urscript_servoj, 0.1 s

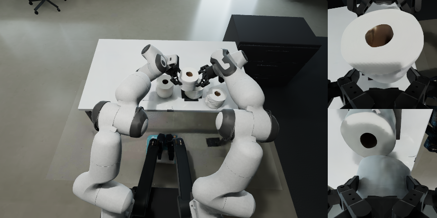R joints -16 27 11 -90 40 115 22, 704 -197 197, 13 64 -76, -99 6 -11, 84. L joints -17 34 0 -81 -47 124 55, 707 -94 203, 8 -65 -75, -99 2 -12, 85. Camera -109 13 1096, 54 0 -84, 3 -100 2
servoj([-0.2788, 0.4744, 0.1937, -1.5790, 0.6969, 2.0074, 0.3804]) # right
rq_move(3) # right
servoj([-0.3051, 0.5886, 0.0002, -1.4161, -0.8120, 2.1698, 0.9601]) # left
rq_move(0) # left

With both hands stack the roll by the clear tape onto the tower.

servoj([-0.2802, 0.5786, 0.1851, -1.4163, 0.6463, 1.9210, 0.3895]) # right
servoj([-0.3504, 0.7383, 0.0013, -1.1968, -0.7640, 2.1373, 0.8506]) # left
